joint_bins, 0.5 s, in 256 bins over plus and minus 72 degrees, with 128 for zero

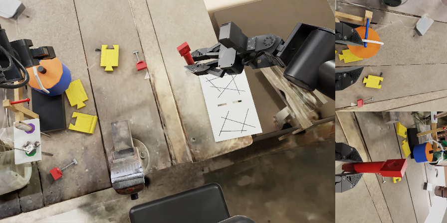R joints -64 -65 68 -106 -55 30 32, 519 -137 128, 34 70 -63, 91 -41 3, 21. L joints -101 50 -84 -80 149 57 65, 588 249 243, 44 -5 -90, -1 -100 5, 45. Camera 206 16 890, 24 -6 -97, -26 -97 0

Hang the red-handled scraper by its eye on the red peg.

123 143 129 127 138 147 134 0 133 130 129 102 139 92 143 113
